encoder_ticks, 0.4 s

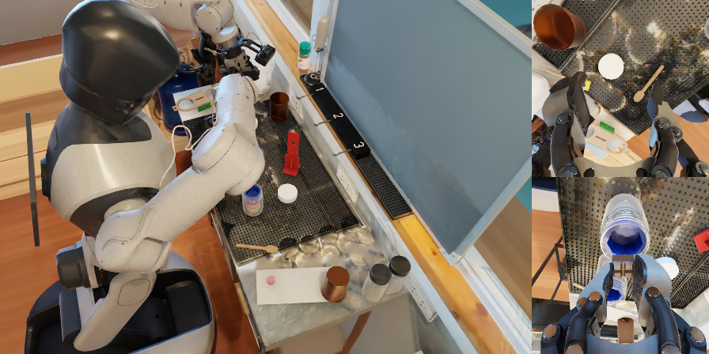R joints 50 -88 -28 -94 31 -28 67, 326 37 138, 0 0 -100, 97 24 0, 20. L joints -61 -26 40 -106 -23 -11 -69, 426 261 213, 27 -26 -93, -70 -71 0, 60. Camera 106 -749 1082, 22 58 -78, 93 -36 0
2619,1046,1729,976,2396,1735,2809,20,1355,1751,2502,847,1782,1923,1261,60

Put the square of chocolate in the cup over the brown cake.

2611,1025,1734,998,2396,1728,2811,0,1355,1751,2502,847,1782,1923,1261,61
